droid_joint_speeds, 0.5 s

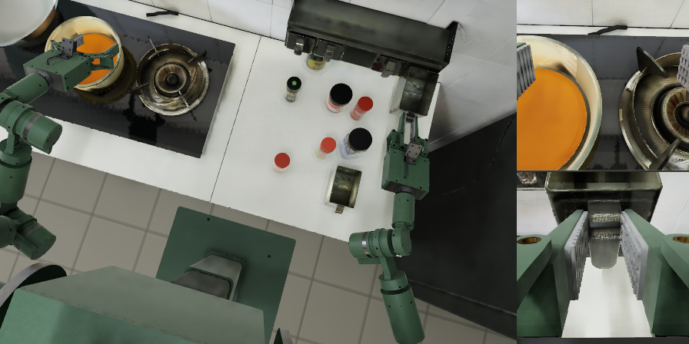R joints 101 -78 58 97 -26 -48 -133, 645 -391 223, 91 -1 -42, -1 -100 0, 21. L joints -93 -86 111 -129 12 84 -20, 619 416 258, 76 -1 -65, 1 -100 3, 85. Torso joints 344. Base. Camera 275 -100 1135, 15 4 -99, 27 -96 0

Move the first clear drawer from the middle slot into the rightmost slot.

[0.45, 0.05, -0.07, 0.06, 0.62, -0.61, -0.29, 0.89, 0.00, 0.00, 0.00, 0.00, 0.00, 0.00, 0.00, 0.00, 0.000, 0.000, 0.000, 0.000]
